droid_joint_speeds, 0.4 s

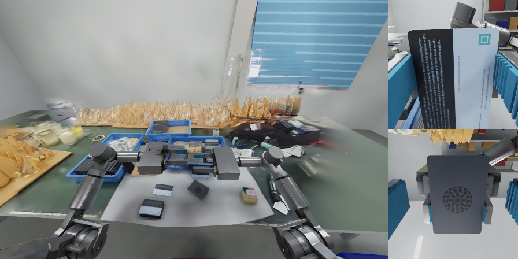R joints 145 -98 82 54 87 -79 -70, 435 -13 156, 0 100 -1, -100 0 -1, 70. L joints -121 -96 98 -86 -84 81 61, 434 38 192, 2 -100 -1, -100 -2 0, 53. Torso joints 0. Base. Camera 53 -1 561, 85 0 -53, 0 -100 0

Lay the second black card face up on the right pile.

[0.00, 0.00, 0.00, 0.00, 0.00, 0.00, 0.00, 0.03, 0.00, 0.04, 0.05, 0.01, -0.06, -0.06, 0.00, 0.34, 0.000, 0.000, 0.000, 0.000]
